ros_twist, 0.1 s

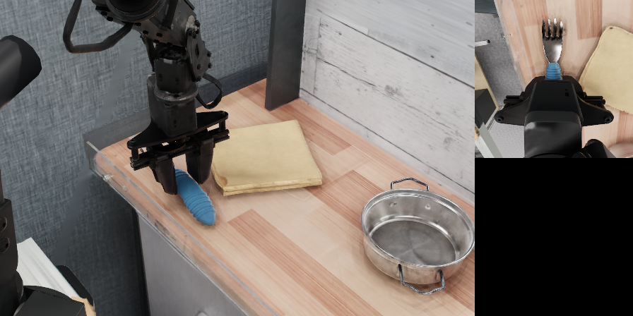R 229 139 24, 0 -1 -100, 99 -15 1, 21. Camera -57 -304 450, 49 62 -61, 78 -63 0

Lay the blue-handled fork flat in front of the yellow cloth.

twist: {linear: {x: 0.013, y: 0.004, z: 0.005}, angular: {x: -0.04, y: -0.02, z: 0.07}}
gripper: {position: 0.014}
